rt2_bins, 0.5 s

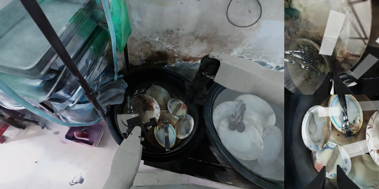R 466 -179 896, -33 20 -92, 24 96 12, 16. L 391 86 771, 38 7 -92, -88 -28 -39, 4. Base. Head -3 60. Camera 166 58 1511, 49 -2 -87, -3 -100 0

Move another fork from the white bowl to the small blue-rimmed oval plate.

0 141 168 123 134 127 137 211 128 128 128 128 128 128 248 128 128 128 128 128
